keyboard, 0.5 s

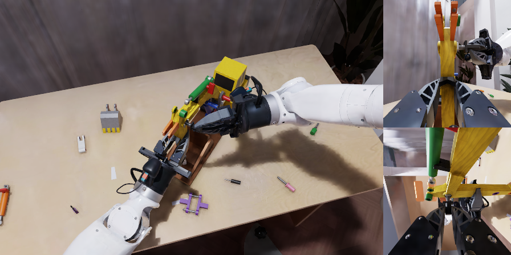R 22 579 366, -97 1 -25, 1 100 -1, 12. L -22 651 395, 49 -26 83, 86 -1 -51, 20. Camera 819, 0 84 54, 100 0 0

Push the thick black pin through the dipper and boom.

R> a9 w6 x12 L> x20
